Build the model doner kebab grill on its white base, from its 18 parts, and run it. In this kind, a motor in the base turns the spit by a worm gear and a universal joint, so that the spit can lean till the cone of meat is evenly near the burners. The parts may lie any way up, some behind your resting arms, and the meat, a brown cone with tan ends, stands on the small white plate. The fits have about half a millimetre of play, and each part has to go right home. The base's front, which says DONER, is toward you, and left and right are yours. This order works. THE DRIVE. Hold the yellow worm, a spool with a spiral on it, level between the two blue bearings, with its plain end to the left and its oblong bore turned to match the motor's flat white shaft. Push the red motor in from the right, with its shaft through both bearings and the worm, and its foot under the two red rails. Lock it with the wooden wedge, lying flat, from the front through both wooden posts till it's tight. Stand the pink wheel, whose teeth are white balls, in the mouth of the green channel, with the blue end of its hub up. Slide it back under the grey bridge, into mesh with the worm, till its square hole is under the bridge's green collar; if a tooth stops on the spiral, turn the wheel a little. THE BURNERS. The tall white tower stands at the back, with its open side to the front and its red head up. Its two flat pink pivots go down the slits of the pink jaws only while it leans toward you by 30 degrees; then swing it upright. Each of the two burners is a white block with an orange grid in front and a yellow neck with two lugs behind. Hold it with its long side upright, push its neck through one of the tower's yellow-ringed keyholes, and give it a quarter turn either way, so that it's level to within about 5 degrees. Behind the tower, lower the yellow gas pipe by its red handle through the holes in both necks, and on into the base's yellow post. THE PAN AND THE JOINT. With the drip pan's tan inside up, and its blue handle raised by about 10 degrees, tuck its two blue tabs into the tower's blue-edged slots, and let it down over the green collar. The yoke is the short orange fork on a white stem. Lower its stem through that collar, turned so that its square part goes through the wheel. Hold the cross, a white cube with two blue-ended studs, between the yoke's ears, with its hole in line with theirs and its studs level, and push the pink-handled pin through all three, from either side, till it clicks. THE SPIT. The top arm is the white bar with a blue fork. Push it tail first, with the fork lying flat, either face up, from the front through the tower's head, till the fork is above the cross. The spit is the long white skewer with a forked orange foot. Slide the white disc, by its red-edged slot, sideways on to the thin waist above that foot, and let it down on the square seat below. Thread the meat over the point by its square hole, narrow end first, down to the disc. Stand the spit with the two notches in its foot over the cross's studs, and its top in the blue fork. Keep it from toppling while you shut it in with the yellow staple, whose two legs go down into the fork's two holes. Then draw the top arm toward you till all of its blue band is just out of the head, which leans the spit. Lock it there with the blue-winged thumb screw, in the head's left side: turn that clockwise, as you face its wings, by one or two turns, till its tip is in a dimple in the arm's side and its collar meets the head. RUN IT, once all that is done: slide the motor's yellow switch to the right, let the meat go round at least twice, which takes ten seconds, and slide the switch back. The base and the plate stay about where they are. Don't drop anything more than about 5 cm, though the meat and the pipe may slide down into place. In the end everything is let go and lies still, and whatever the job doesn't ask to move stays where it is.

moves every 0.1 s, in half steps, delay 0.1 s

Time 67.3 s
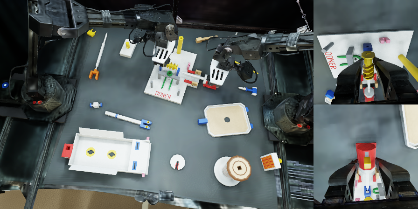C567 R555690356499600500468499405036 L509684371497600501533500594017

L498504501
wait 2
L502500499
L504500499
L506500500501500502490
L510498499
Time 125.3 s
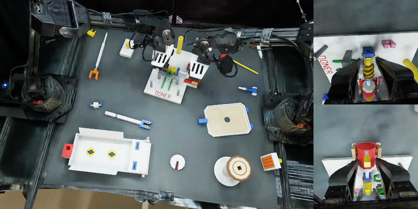C567 R538689361500600500468500405036 L509691371502600499533500594029

R491502503
R489500504
R489500504
R494500502
hold
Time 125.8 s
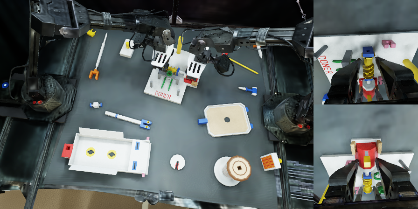C567 R535689362500600500468500405036 L509691371502600499533500594029

hold
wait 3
R496502501
R492500503
R489500504
R489500504
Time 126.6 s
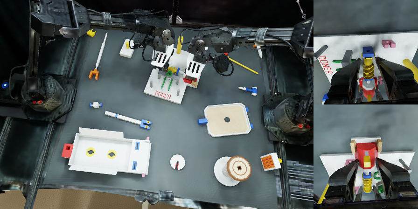C567 R535689363500600500468500405036 L509691371502600499533500594029

R489500504
R489500504
R489500504
R489500504
R492500503
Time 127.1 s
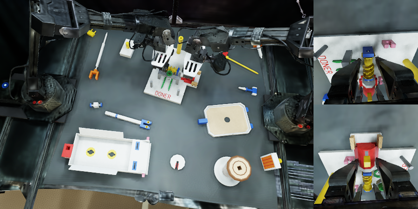C567 R532689363500600500468500405036 L509691371502600499533500594029

R496500501
R500500500
R500500500
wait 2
R500500500500500500514
R500500500500500500512
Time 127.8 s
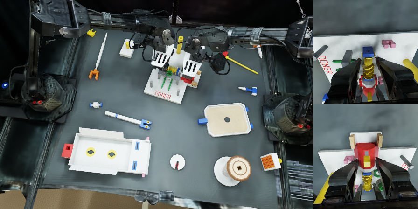C567 R532689363501600500468500405038 L509691371502600499533500594029

R502500499500500500507
hold
hold
R504500499
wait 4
L503470495501506497500
L505440490503510497500
L508434491503510495500
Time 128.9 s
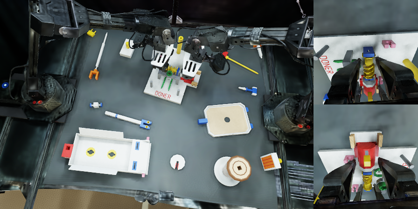C567 R532689364500600500468500405047 L509689371501600499534501594029

L502442480504522494500
L490452472506534494500
L482452466508540493500
L480454465508542493500
L479456469508542493500
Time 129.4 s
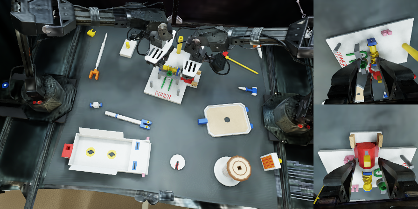C567 R532689364500600500468500405047 L507678366505600502552496585029

L477458470508542493500
L475462470509542495500
L475464468511544494500
L473466471511544494500
L473468471511544494500
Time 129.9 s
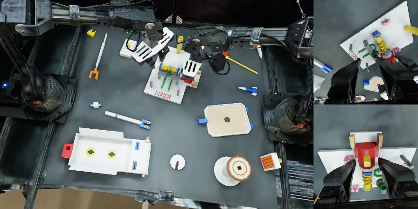C567 R532689364500600500468500405047 L501668360511599505576489564029

R496470506 L473470475511542494500
R493440511503498501500 L473474475511540496500
R487438513504496505500 L482484483508528497500
R475436534507492508500 L482488483508526497500
R470438550509488509500 L482488485509528497500
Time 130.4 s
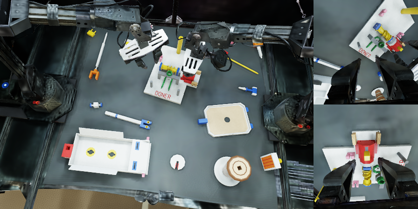C567 R532683364501600500469501405047 L496661355516598508590482539029

R468438561512488511500 L482488483509530497500
R477444569511486507500 L481488481508530497500
R479446575512484504500 L480488484510530499500
R486454577511484501500 L482488485510530499500
R494464584511482496500 L478490486510530499500
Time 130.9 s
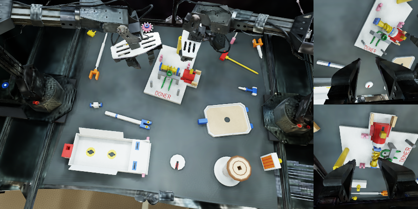C567 R527672375496600507481506402047 L491657352520597510596478518029

R503474590510480492500 L478492484509530497500
R507480590509480491500 L480492485509530497500
R515490590506480487500 L480494485510530499500
R526496590505478484500 L478494486510532499500
R527500582503480484500 L479496488512530498500
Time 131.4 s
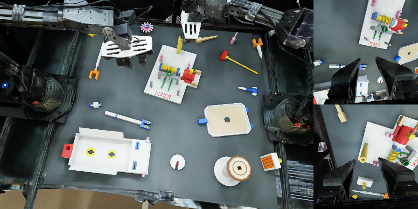C567 R528668392502599512499512401047 L486654348525596511597475495029

R537512574500482481500 L479494488512530498500
R544524568497482480500 L478496486512534498500
R541524558496486482500 L482498489510528499500
R548530549494488481500 L478500491513530500500
R554538541490486478500 L475498489515536499500
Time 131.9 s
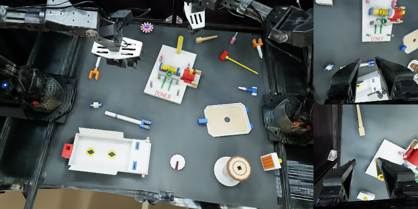C567 R536672405515598510516507401047 L480651346530595512593474473029

R539530529492490484500 L482500491512528498500
R534538525496496489500 L480502490512528498500
R525550519498498494500 L477502489516536499500
R519542513 L473502488518542498500
R515524512 L471502489518542498500
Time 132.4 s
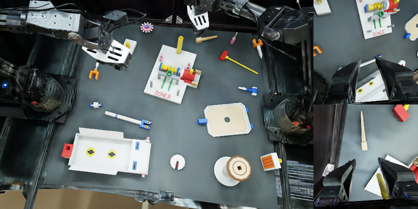C567 R544681408524597505522500402047 L473649343536593513582476449029

R507508508 L470504491518542498500
R506502506 L470504491521542499500
R507502508 L472506492521542499500
R507504508 L472508492521542499500
R504502507 L475510494521540499500
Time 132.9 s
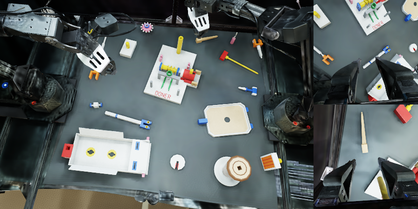C567 R545683409524597505522500402047 L465647341543589513561483423029

R506500504 L477512495521536499500
L488512496515526499500
L491512497513524500500
L493512498513522502500
L493512498513520502500
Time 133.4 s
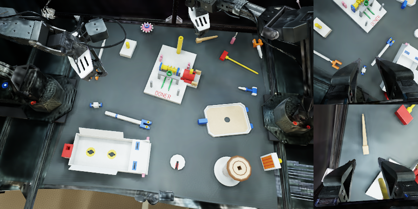C567 R545683410525597505521500402047 L460647340548587513542491410029

L497514497509518503500
L497512499509516501500
L497512499509516501500
L497512499511518501500
L499512496509516503500
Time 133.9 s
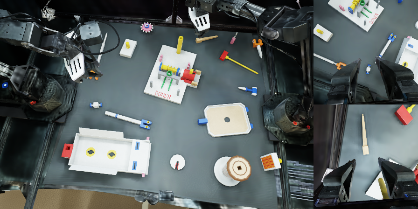C567 R545683410525597505521500402047 L457647340551585513531496405029

L503510497507510502500
L506510498506506504500
L508512499504502505500
L508512499504502505500
L508510499
